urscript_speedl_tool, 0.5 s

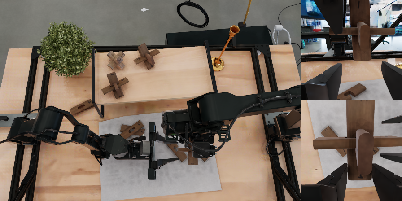R 136 759 156, -2 100 -9, -100 -2 0, 28. L 88 809 126, 99 -10 -1, -1 2 -100, 45. Camera 926, 1 94 35, 100 -1 0

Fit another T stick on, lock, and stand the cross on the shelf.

speedl(in_tool([-0.034, 0.000, -0.017, -0.04, 0.15, 0.36]), a=5) # right
rq_move(255) # right
speedl(in_tool([0.009, 0.009, -0.048, -0.04, -0.20, 0.03]), a=5) # left
rq_move(107) # left
